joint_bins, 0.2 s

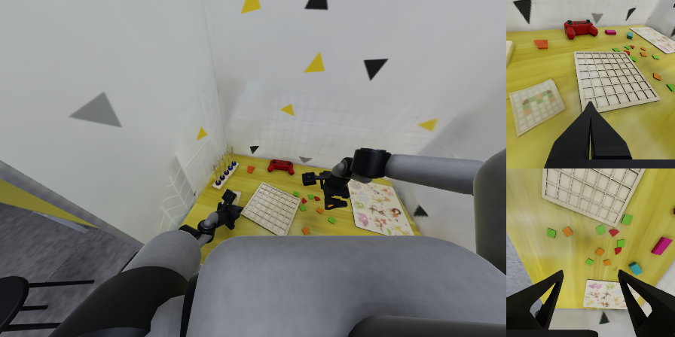R joints -40 77 -61 -143 -5 62 -56, 359 -215 163, 0 0 -100, 98 -17 0, 89. L joints 46 55 8 -144 26 22 -22, 364 114 60, 58 -64 -50, -67 -73 15, 0. Torso joints 640. Base. Camera 63 61 626, 69 0 -72, 0 -100 0

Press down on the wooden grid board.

128 128 128 128 128 128 128 252 128 128 128 128 128 128 128 0 128 129 128 128
